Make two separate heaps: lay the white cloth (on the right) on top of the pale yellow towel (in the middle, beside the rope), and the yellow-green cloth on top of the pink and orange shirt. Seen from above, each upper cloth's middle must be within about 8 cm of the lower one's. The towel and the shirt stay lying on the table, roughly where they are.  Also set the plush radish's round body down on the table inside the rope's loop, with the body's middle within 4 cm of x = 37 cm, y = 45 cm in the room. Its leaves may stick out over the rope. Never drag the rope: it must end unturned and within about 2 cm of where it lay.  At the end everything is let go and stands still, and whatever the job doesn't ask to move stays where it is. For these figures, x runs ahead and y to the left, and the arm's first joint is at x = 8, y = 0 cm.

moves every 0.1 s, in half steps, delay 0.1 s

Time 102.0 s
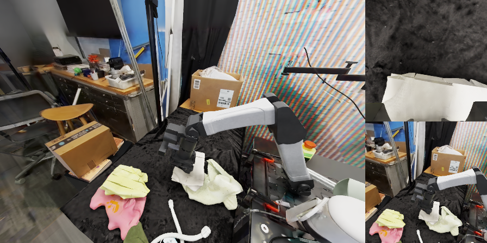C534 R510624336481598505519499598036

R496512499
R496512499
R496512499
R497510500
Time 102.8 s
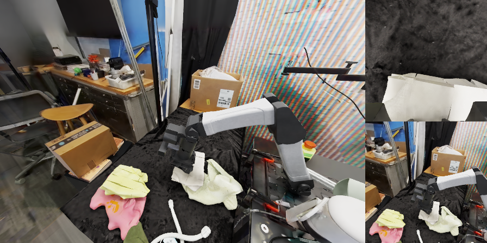C534 R510624336481598505519499598036

R497508500
R497508500
R497508500
R497508500
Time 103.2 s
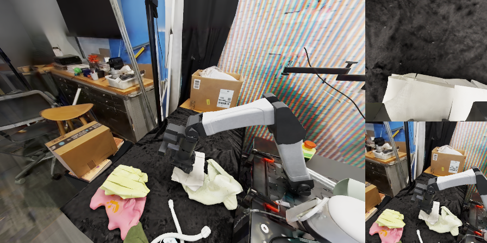C534 R510624336481598505519499598036

R499508499
R499508499
R499508499
R499508499
R499508499
R499508499
R499508499
R499508499
R499508499
R499508499
R499508499
R499508499
R499508499
R500508497
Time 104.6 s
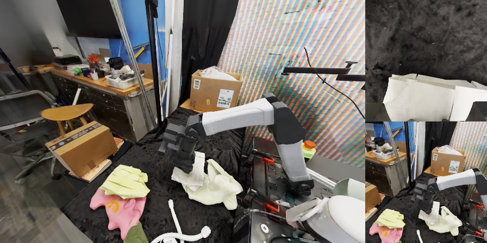C534 R510624336480598505519499598036

R499508499
R501508499
R501508499
R501508499
R501508499
R501508499
R501508499
R501508499
R501508499499500499464
R501506499499500499464
R501506499499500499475
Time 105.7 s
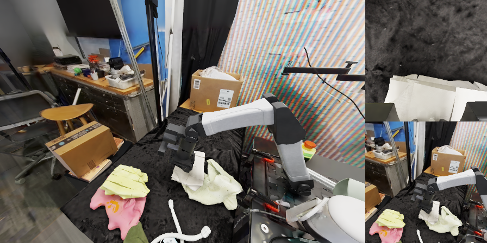C534 R509624336480598505519499598024

R503506497499500499479
R503506497499500499480
R503506497499500499480
R503506497
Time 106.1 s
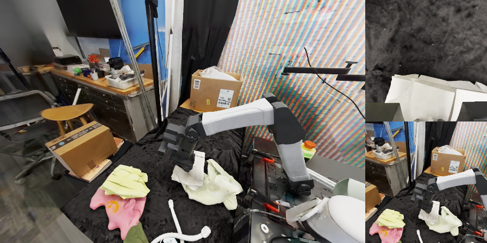C534 R509624336480598505519499598020

R503508497
R503508497
R503508497
R503508497
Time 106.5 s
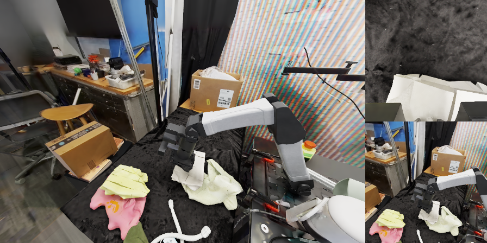C534 R509624336480598505519499598019

R503508497
R504508499
R504508499
R504508499
